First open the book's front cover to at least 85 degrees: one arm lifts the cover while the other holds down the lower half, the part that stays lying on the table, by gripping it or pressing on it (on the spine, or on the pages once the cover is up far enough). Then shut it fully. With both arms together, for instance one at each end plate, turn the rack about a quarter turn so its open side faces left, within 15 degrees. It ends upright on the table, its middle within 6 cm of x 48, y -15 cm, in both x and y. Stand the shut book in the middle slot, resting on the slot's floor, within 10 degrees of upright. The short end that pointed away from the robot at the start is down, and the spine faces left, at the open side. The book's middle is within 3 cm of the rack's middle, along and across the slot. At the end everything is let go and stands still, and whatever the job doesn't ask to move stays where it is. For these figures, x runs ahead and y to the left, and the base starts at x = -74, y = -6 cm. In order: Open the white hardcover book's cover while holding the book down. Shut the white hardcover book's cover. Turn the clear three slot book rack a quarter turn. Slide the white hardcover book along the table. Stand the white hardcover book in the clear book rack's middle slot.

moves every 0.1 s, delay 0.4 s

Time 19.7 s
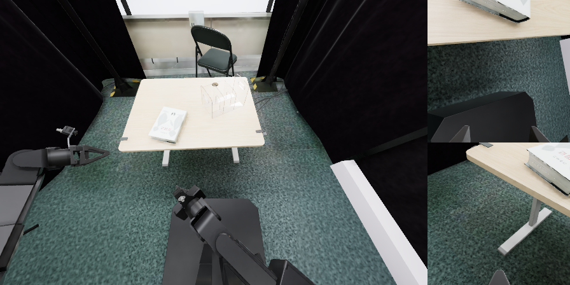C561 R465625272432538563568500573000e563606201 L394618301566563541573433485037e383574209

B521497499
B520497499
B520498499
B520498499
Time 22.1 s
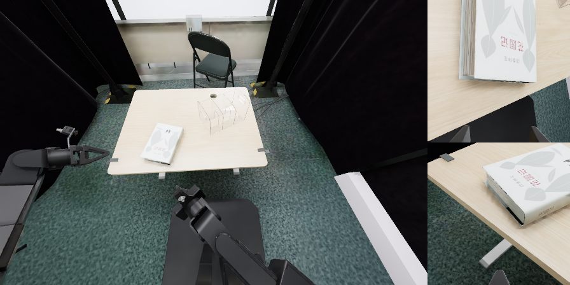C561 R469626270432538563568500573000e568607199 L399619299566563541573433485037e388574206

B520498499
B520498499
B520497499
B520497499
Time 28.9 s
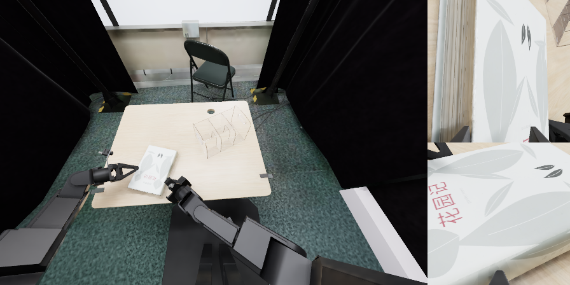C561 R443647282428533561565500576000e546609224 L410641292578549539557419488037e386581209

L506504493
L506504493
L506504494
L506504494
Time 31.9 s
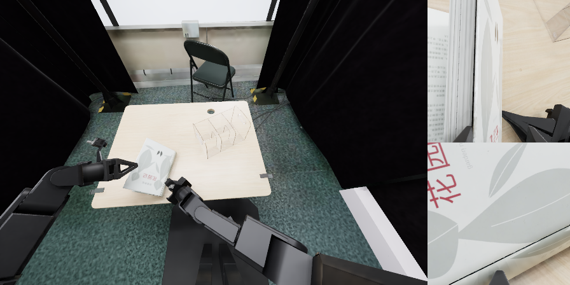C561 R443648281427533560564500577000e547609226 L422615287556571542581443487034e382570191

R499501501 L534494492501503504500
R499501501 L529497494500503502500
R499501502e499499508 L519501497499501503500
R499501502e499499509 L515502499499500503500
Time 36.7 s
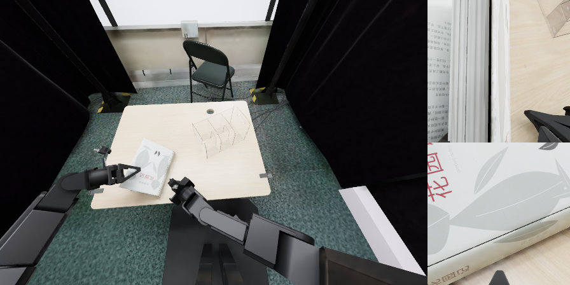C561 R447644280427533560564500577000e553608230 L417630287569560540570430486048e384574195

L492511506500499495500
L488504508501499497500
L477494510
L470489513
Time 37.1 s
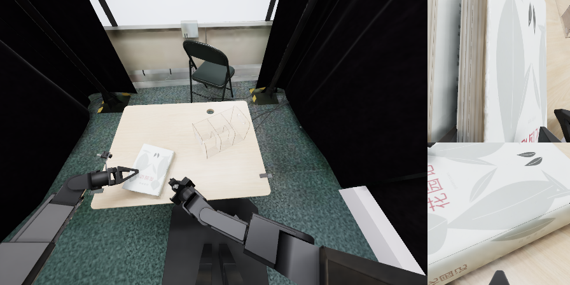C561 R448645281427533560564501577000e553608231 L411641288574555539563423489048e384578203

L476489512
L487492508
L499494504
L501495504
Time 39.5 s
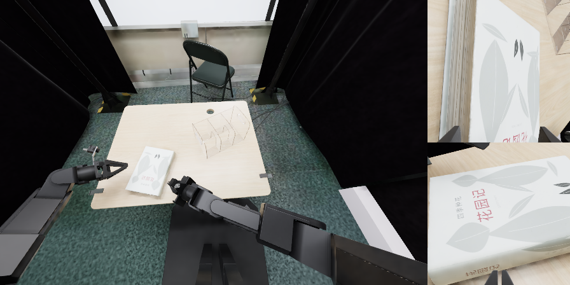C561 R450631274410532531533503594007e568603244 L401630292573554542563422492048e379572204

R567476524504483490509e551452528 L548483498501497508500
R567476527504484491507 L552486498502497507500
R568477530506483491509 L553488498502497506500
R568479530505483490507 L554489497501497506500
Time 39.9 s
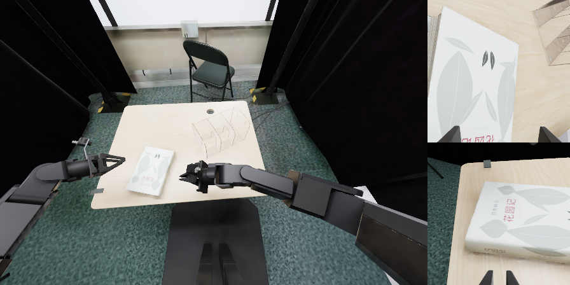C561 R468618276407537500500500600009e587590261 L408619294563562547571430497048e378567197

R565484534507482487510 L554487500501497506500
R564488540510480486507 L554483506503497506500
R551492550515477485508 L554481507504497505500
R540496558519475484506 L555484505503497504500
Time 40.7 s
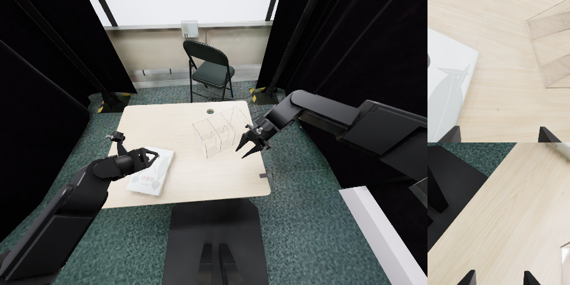C561 R525607299449575459433494574032e606547286 L442612295532575557587453513048e391584203

R513503549523471484505 L554493506501496505500
R510509544520472485500 L551498509500495509500
R511508543518473487505 L544508510498494510500
R509503542516474490500 L538513511498494510500
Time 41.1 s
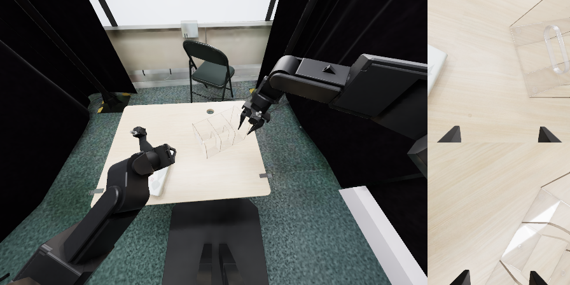C561 R525603321469590470411484544038e595532299 L457607297519577561590462520048e403595217

R510504532510478493500 L526515511498492512500e567515486
R509506519503482494500 L523515512498492512500e568511481
R508508514500483496500 L519519507496488509500
R505506511497483497500 L518524504495491512500
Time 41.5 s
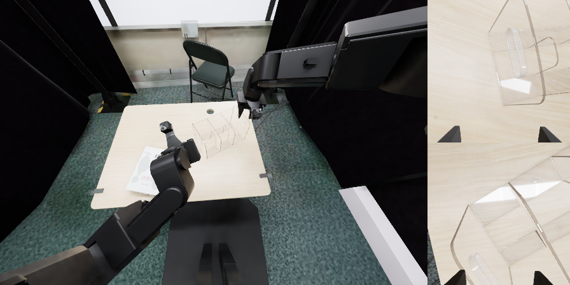C561 R529606339494599491400494498043e582517307 L473605300503577564592473529048e426605231

R506506512497484497500e496510501 L516522507496491513500e552498488
R506506513497484497500e498514501 L519519508496491511500e555495489
R500507505497494501500 L515518498494494505500
R501507502 L505515495495499503500
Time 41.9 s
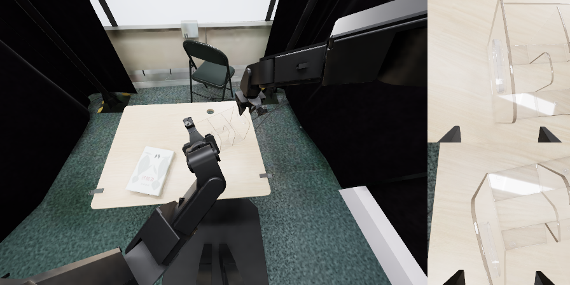C561 R532609345502600492407499465044e577514309 L483607306479574564591490540048e452608228

R497501500 L495510495497499502500
R497500501 L496508495
R497501501 L497507495
R497500501 L497507495
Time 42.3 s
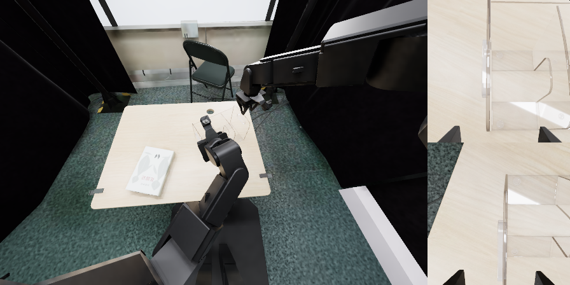C561 R534611348507599490412501452044e576516309 L489610310469572562588498547048e466607227

R498501500 L497506496
R498502499 L498504497
R498501499 L499502499
hold
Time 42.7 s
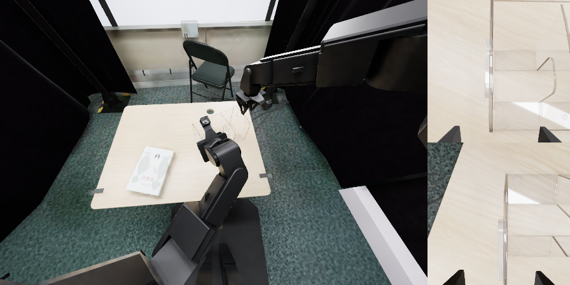C561 R534610349506599490412501452044e576517309 L489611309468573561588499548048e466607227

hold
hold
hold
R500508501501499500500 L495511505501500500500
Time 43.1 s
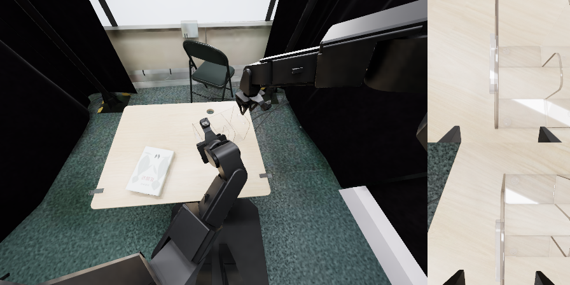C561 R533611348506599490412500452044e576517309 L488612309467573560588500548048e465607226

R499516502 L491524511502499500500
R500524499 L489525515
R502526498e500524499 L493516519
R504520498e503521498 L497504521
R502515497 L498501517
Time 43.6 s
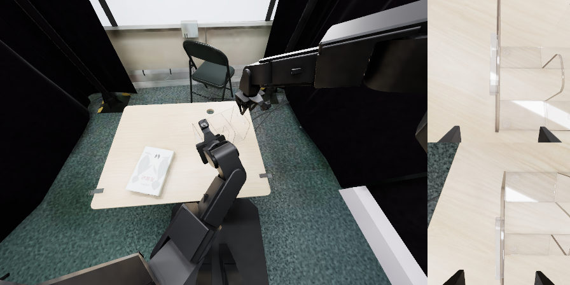C561 R533612349506599490413500451044e575518309 L487615309467573560587498549048e464608226

R504507501 L500500511e488498520
R504502503 L501498510e488498520
R503502501 L502494513502503501494
R501502500 L504495509501502500494
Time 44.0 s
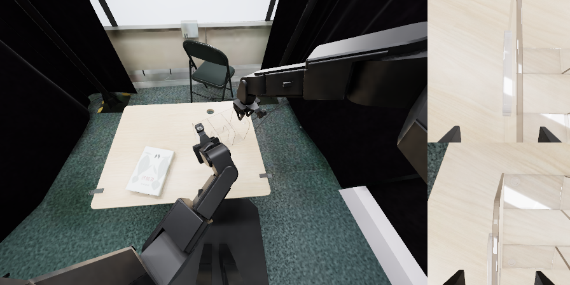C561 R533622347506599490413500451044e574526309 L482625313466573559587500550048e457608230

R501502500500499500460e504506498 L505494507502501500460
R501501500500499500460e504505498 L504493507502501500460
R501501498499501501472 L505493507502502499472
R505500500500501499492 L504493507502501499493
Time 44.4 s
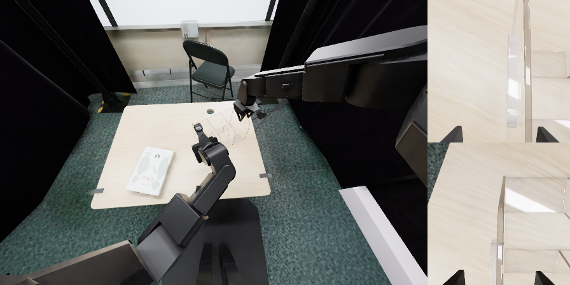C561 R533622348506599490413500451044e574527309 L481626314465573558586501550044e454608233

R505500501 L502493507
R504501500 L500494506
R504500500 L500495505
R503500500 L500495504
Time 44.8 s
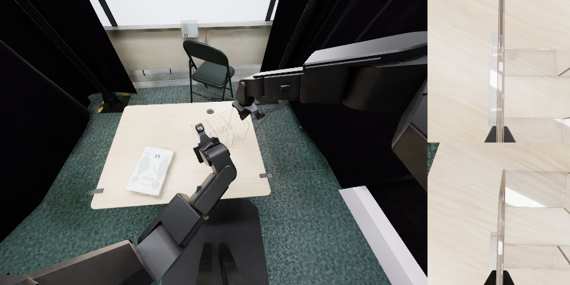C561 R531623348505599490413499450003e574529309 L483626314466573559587501549003e455608234

R503500499 L500495504
R503500499 L500496503
R502500499 L500497502
L499497501
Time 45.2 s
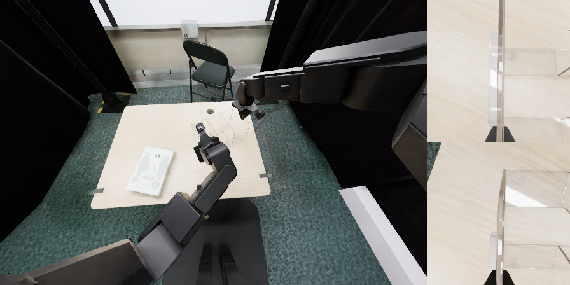C561 R532623348505599491413500450003e574529309 L483626314466573559587501549003e455608234

L499498501
L499497501
L499498501
L499498501
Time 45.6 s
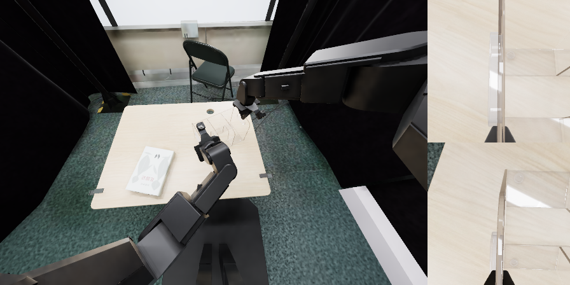C561 R532622349505599491413500451003e575528309 L483625315467573560588501548003e454608235

L499498501
L499498500
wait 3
R501497499 L500495500
R501493499 L500491500
R500491497500504501498 L497489503501502500498
R501491494500507501498 L493490506501505499498
R499494491500508501498 L490494507500507499498
R497496491500508502498 L489495507501507500498
R497498489501510502498 L489496508501509500498
R498499486500512502498 L488497510501511500498
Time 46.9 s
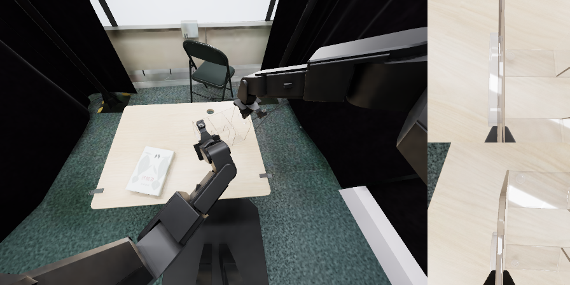C561 R533620348506599491412501453004e576527308 L483623316469573561589501545003e453608235

R496500481500514502498 L486498512501514500498
R494501478500517502498 L485499513500517500498
R492502476499517503498 L484498515500517501498
R490501477500517503498 L485497516501517501498
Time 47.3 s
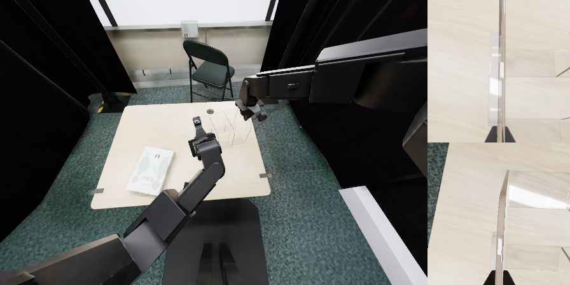C561 R534619343505599490405502468004e580527307 L480621319480573565596500530003e440606239

R490500478500518502498 L487498517501517501498
R487501477500517503498 L487498517500516501498
R486501478500517503498 L488498518500516501498
R485501478500518503498 L490498518500516500498
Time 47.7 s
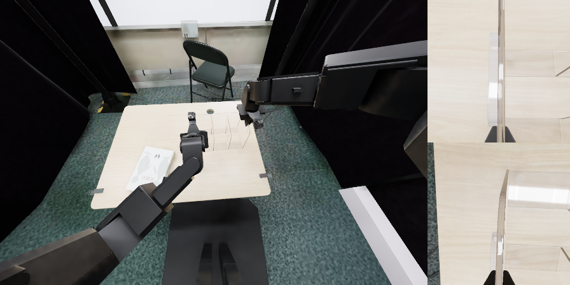C561 R534619334503599489400502495004e584531305 L475622326498573568600500503003e424602243

R482501479500518503498 L491500519499516500497e478485511
R481501479500518503498 L493501520499516501497
R479501480500518503498 L494503521499515501497
R476501480499518503498 L492503521499515501497
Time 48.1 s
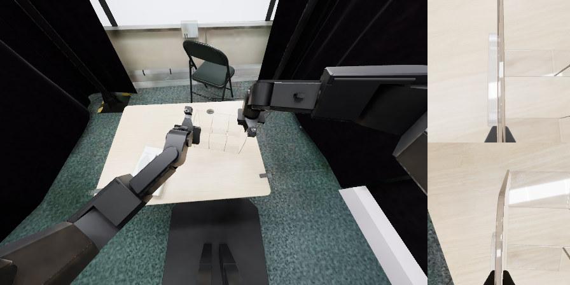C561 R531619325500599490402502521004e588540301 L472621332516572567597500477003e410595248

R480496489501519500497 L496502522499516500497
R479495491501521500497 L498500524499515500497
R476501488499522501497 L499505521498515501497
R481506485498519499498e493485510 L503511515497516500497
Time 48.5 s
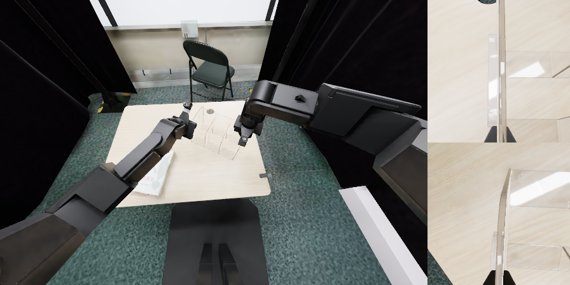C561 R527620317495599490409500542004e589550297 L471621338531573561589501454003e403589253

R484502487500516498498e494487508 L507509515497516500497
R482496492502516498498 L509503518498517499497
R479497492501517500498 L511504517497517499497
R478500490500516500498 L511509514496516500497
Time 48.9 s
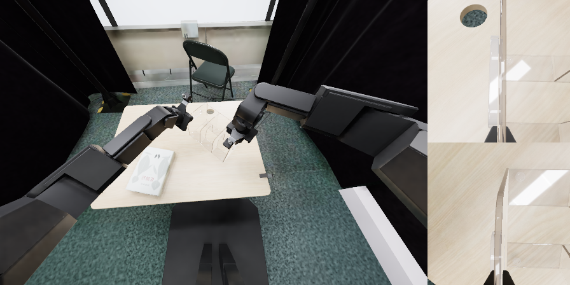C561 R518620311491599491426499567004e589551297 L471620346545572553574503433003e398580263

R477502489499517500498 L513512511495516500497
R476502491499518500498 L512512511496516501497
R478501495499516500498 L512510511497513501497
R481499497499513500498e487502505 L512508509496511501497
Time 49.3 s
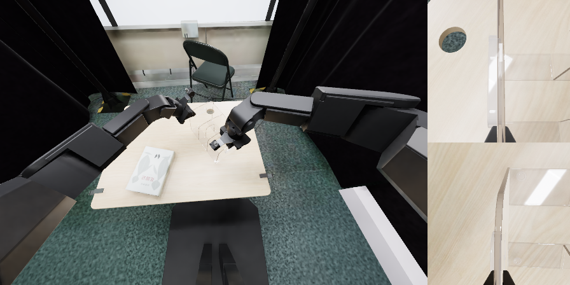C561 R511619306490599495446499584004e587549299 L474618353557572539553504415003e399572274

R483499498499511500498e487496507 L510508506496509500497
R488499501500508499498 L509507506497507499497
R489500502500507499498 L508507505498505500497
R489502500499506500498 L507510502497504501497
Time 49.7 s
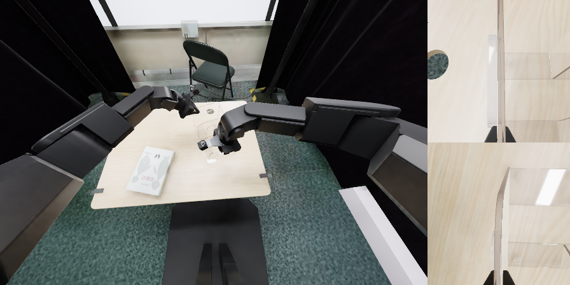C561 R503620302488599497470500595004e584554298 L479620357564573522529503404003e406565287

R489504498499506500498e489496506 L506513499497504500497
R492503499499504500498e490492508 L505512499497502500497
R498503502 L503510500497499500497
R498503504 L503509501
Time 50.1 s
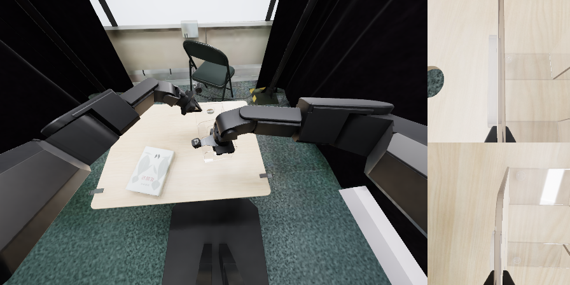C561 R499620303489599499479499598004e581553299 L481620359567573515519503402003e411561293

R497505503 L503510499
R497505503e492495505 L503510499
R497504502e492495505 L502509499
R499504502 L503507498
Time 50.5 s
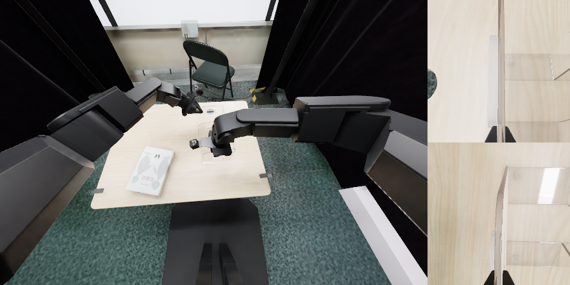C561 R498622302489599499482499598003e580552301 L482623359567573513517502401003e413560294

R498503502 L504506498
R498503501 L504506498
R498503501 L504506498
R498503501 L504506498
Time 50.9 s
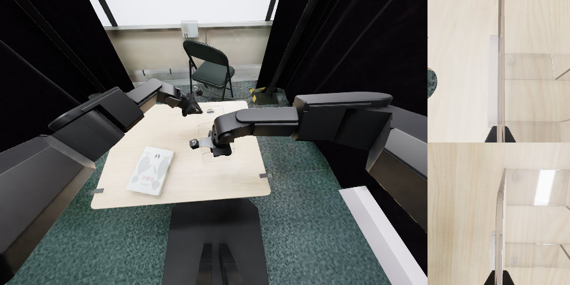C561 R498622302488599499482498598003e579551301 L481623359567573513517502402003e414560295

R498503501 L504505497
R498503501 L504505497
R499503500 L504504497
R499503500 L503503497
R498503500 L503502497
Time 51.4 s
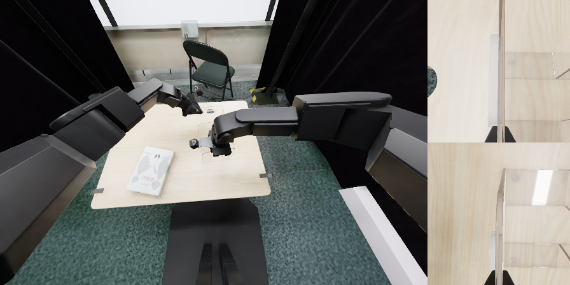C561 R498622303488599499482498598003e579551302 L481624360567573513518502402003e414560295

R499503500 L503502497
R499503500 L503502497
R499503500 L503502497
R499503500 L503501497
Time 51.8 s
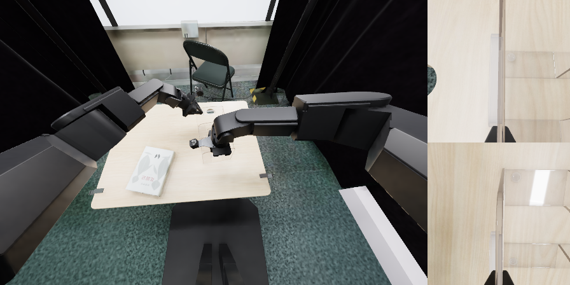C561 R498622303489599500483498598003e579551302 L482625360566574513518501402003e415560295

R499503500 L503501498
R499503500 L502499499
R499503500 L502499499
R499503500 L502499499
R498503500 L502499499
R499503500 L502499499
R499503500 L502499499
R499503500
R498503500
R499503500
R499503500
R498503500
R498502500499500499533 L501499500500501500532
R498502500499500499533 L501500499500501500532
R496500501499501500524 L495502501500500502524
R495497502500501501506 L482505504499497503506
R497497501 L481506504499497503500
R498497501 L484505504499497502500
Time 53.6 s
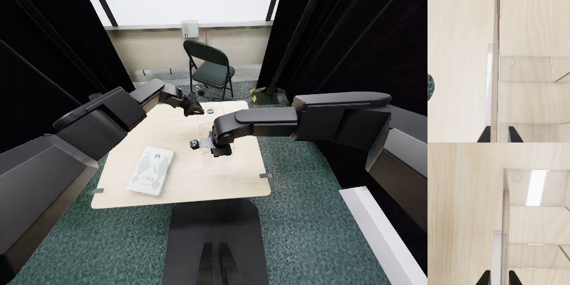C561 R499624302490600499482500598030e578551302 L487623359569571511515501401029e416560295

R498497501 L490503502
R500486501 L487492499
R501475501 L481481497
R503466502 L473473496501499500500
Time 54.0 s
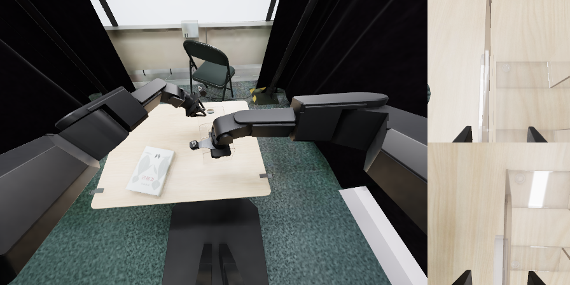C561 R498624302490599498483500598035e578551302 L485624359568572512516501401034e416560295

R505460504503501503500 L473472494500498501500
R513467497506508509500e532480495 L469485482495491505512
R521475488507513514500e546490483 L464499472491485509512
R528484477507513515500 L460512461488483511517
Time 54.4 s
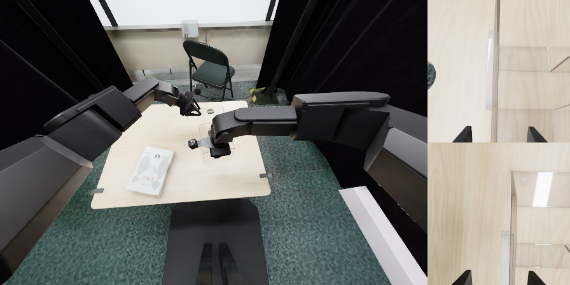C561 R497618301490599496483502598035e580549301 L476619359566574512519499402034e409559292

R525491472507515517500 L462511461487482511512
R522495466505515517500 L466506463488483511518
R522492468505515517500 L467504465489482511512
R521490472506515518500 L465507464488481511517
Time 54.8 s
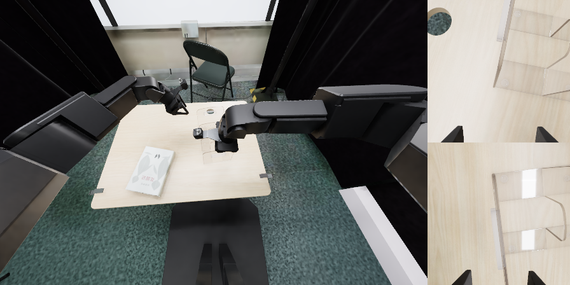C561 R502608301476597508499491600035e590546298 L461616353555582516538493408047e397559283

R523491472505516517500 L465508463487482511512
R523493472505516517500 L469510467487481511515
R522492472505516517500 L474512471488481511510
R524494473504516516500 L486516479489484509508
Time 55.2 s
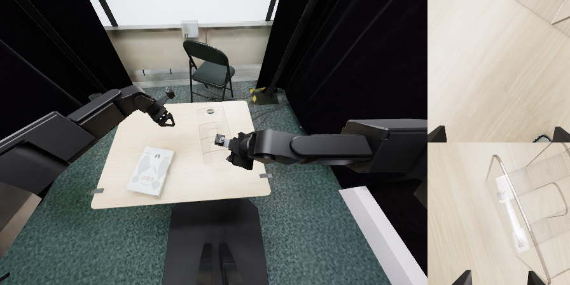C561 R510606293457586528527483595035e607554282 L443620341532594513567487427069e386561271

R523494473505516517500e522510446 L494519486490487508500
R524495474505517516500e518509447 L502523492491488508500e511502515
R524497474503517516500 L510528494491488507500e517504522
R522495477505516515500 L510526497490489508500
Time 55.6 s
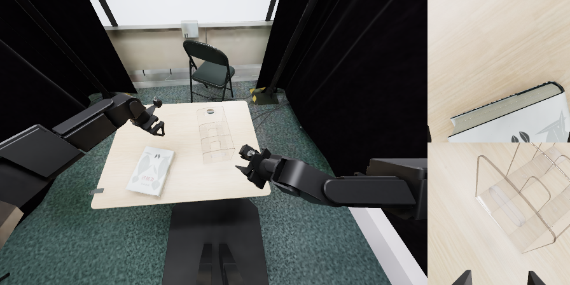C561 R519602284445566551557485581035e620561260 L427626329511599500589490456087e382561264

R522494479505516514500 L510520505492487508500
R513498485501509508500 L507511506496493505500
R506502494 L505504503e505496510
R503496504 L501498504e500493506
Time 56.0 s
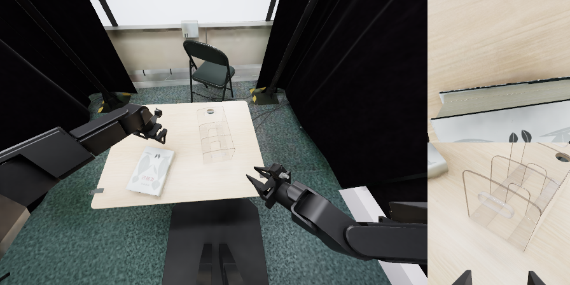C561 R528600275446545571578496562035e625566242 L427636324500599487597496476088e385563268

R503496504 L497495505
R503496503 L497496504
R503496503 L498496504
R502496503 L498497503
